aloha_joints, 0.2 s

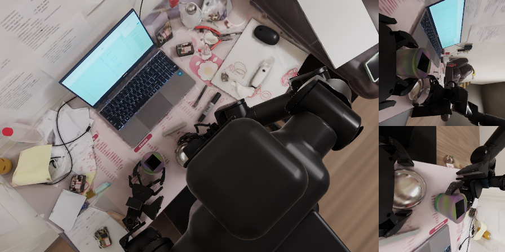R joints 6 -36 62 -108 0 26 17, 165 34 1, 12 70 -70, 98 -17 0, 105. L joints 26 24 -12 -69 14 -44 -55, 235 137 54, 42 -90 -14, -91 -42 0, 83. Camera 142 37 1217, 8 -8 -99, -73 -69 0
[0.450, 0.415, -0.203, -1.204, 0.236, -0.765, -0.961, 0.79, 0.107, -0.626, 1.082, -1.882, 0.006, 0.446, 0.304, 1.00]

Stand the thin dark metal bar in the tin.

[0.450, 0.415, -0.203, -1.204, 0.236, -0.765, -0.961, 0.68, 0.108, -0.634, 1.079, -1.901, 0.004, 0.454, 0.303, 1.00]
